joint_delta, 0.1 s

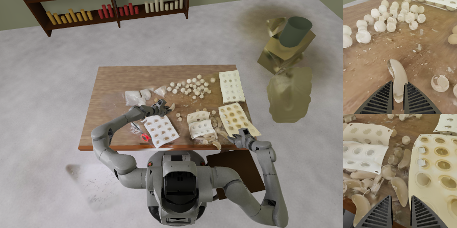R joints -117 -40 52 -140 31 -66 41, 360 -397 83, 58 24 -78, 37 -93 -1, 35. L joints 6 53 87 -96 -71 29 -2, 640 46 29, 49 -52 -70, -74 -68 -1, 20. Camera -158 20 1288, 51 1 -86, -1 -100 -2

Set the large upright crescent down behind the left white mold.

R499499502501500504501502 L501499500503503494495490
